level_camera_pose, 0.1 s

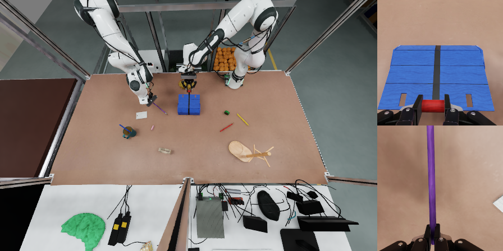R -405 944 605, -6 96 27, -64 17 -75, 8. L -15 857 645, -2 87 -50, -100 0 4, 32. Camera 1039, -2 94 33, 100 2 0
R399736401494596527436517425008 L496714411498587450400500504032

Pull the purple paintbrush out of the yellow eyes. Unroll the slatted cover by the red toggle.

R399735399488598519426504433000 L494704404499586449400501505000
